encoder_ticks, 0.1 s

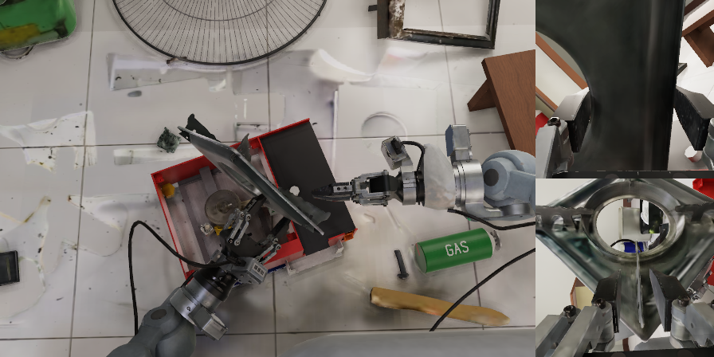R joints -7 38 -78 83 118 -27 -50, 349 -24 307, -2 99 -15, 6 -15 -99, 25. L joints 80 -62 3 -79 42 -40 -31, 354 37 237, 75 -65 13, -43 -62 -66, 61. Camera 105 62 1183, 30 -1 -96, -2 -100 0
1973,2476,1156,2995,3389,1739,1474,25,2961,1342,2082,1147,2524,1596,1698,61

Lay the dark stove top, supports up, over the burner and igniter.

1981,2478,1144,2996,3394,1744,1471,24,2952,1343,2092,1151,2525,1595,1690,19
